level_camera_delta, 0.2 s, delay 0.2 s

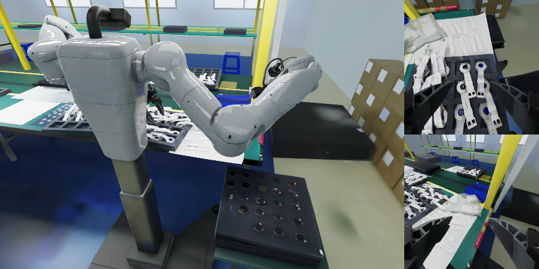R 252 356 822, -23 59 78, 96 0 29, 79. L -219 505 900, 50 85 -15, -35 4 -93, 79. Camera 612, 0 56 83, 100 0 0

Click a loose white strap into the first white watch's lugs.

L506519467498507503500
